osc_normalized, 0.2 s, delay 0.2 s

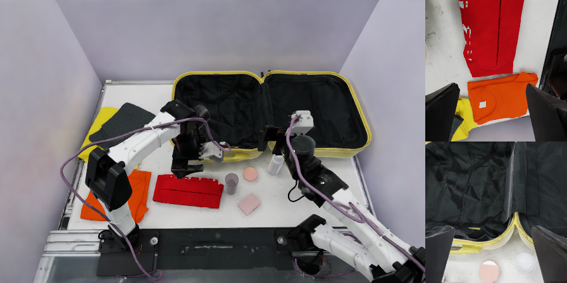R 284 -190 265, 97 14 -22, 10 -98 -17, 90. L 215 113 169, -19 -13 -97, -98 6 18, 80. Camera -173 6 964, 52 1 -85, 0 -100 -1

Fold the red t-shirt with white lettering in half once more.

[0.000, 0.000, 0.000, 0.000, 0.000, 0.000, -0.99, 0.000, 0.004, -0.003, 0.002, 0.002, 0.004, -0.78]
